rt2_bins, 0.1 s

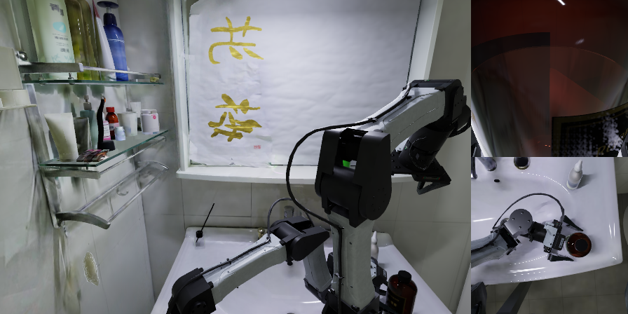R 194 -326 419, 46 -1 -89, -6 -100 -1, 98. L 215 -396 49, -38 -92 -9, -93 38 2, 97. Camera -402 19 665, 96 7 -28, 7 -100 -1

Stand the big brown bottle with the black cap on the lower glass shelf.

0 128 128 128 128 128 128 0 128 127 128 127 127 128 106
